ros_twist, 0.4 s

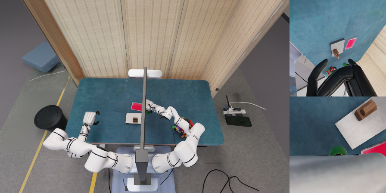R 446 -51 139, -20 4 -98, 61 79 -9, 38, tips -26 93 125, -43 123 147, -35 73 84, -48 74 69, -61 80 56. L 349 352 213, 31 -64 -70, 90 -4 44, 47, tips 31 86 122, 52 129 139, 44 73 82, 57 75 69, 70 80 55. Camera -156 -2 1303, 54 -1 -84, -1 -100 1

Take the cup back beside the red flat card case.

right_twist: {linear: {x: 0.084, y: 0.063, z: -0.055}, angular: {x: -0.04, y: -0.17, z: 0.03}}
right_gripper: {position: 0.000}
right_thumb: {thumb_x: 0.000, thumb_y: 0.000, thumb_z: 0.000}
right_index: {index_x: 0.000, index_y: 0.000, index_z: 0.000}
right_middle: {middle_x: 0.000, middle_y: 0.000, middle_z: 0.000}
right_ring: {ring_x: 0.000, ring_y: 0.000, ring_z: 0.000}
right_little: {little_x: 0.000, little_y: 0.000, little_z: 0.000}
left_twist: {linear: {x: 0.000, y: 0.000, z: 0.000}, angular: {x: 0.00, y: 0.00, z: 0.00}}
left_gripper: {position: 0.050}
left_thumb: {thumb_x: 0.000, thumb_y: 0.000, thumb_z: 0.000}
left_index: {index_x: 0.000, index_y: 0.000, index_z: 0.000}
left_middle: {middle_x: 0.000, middle_y: 0.000, middle_z: 0.000}
left_ring: {ring_x: 0.000, ring_y: 0.000, ring_z: 0.000}
left_little: {little_x: 0.000, little_y: 0.000, little_z: 0.000}
